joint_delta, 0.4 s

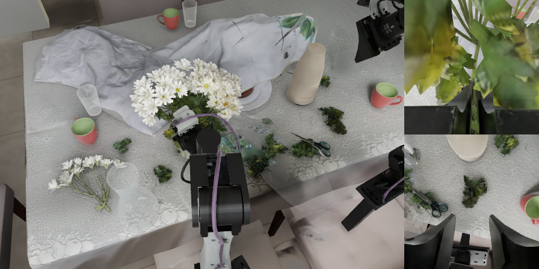R joints -7 77 93 -73 -8 -9, 284 -327 283, 56 7 -82, 9 -100 -3, 44. L joints -25 98 29 71 -29 -14, 418 196 145, 100 7 2, 6 -96 26, 4. Camera -120 410 867, 52 -28 -81, -48 -88 0

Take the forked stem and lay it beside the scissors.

R563412339698425529499 L492353483369510489498
